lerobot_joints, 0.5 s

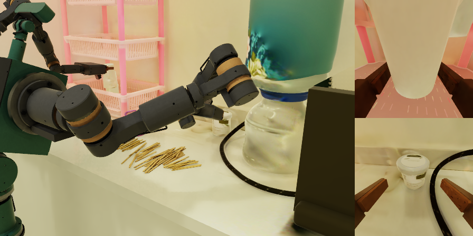R joints -126 -51 -58 118 3 -51 -53, 644 -322 112, 91 11 -39, 12 -99 0, 72. L joints 121 -114 -58 -100 11 58 -44, 656 318 235, 99 -9 -8, 9 100 0, 53. Camera -438 -1005 507, 74 59 -31, 62 -78 0
{"right_j1.pos": -126.2, "right_j2.pos": -50.8, "right_j3.pos": -58.4, "right_j4.pos": 118.0, "right_j5.pos": 3.1, "right_j6.pos": -50.8, "right_j7.pos": -52.5, "right_grip.pos": 100, "left_j1.pos": 120.6, "left_j2.pos": -113.6, "left_j3.pos": -58.4, "left_j4.pos": -99.9, "left_j5.pos": 10.8, "left_j6.pos": 57.7, "left_j7.pos": -44.4, "left_grip.pos": 73}

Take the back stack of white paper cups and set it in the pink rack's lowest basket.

{"right_j1.pos": -126.2, "right_j2.pos": -50.8, "right_j3.pos": -58.4, "right_j4.pos": 118.0, "right_j5.pos": 3.1, "right_j6.pos": -50.8, "right_j7.pos": -52.5, "right_grip.pos": 100, "left_j1.pos": 134.4, "left_j2.pos": -110.0, "left_j3.pos": -56.1, "left_j4.pos": -82.8, "left_j5.pos": 5.5, "left_j6.pos": 52.9, "left_j7.pos": -41.9, "left_grip.pos": 69}
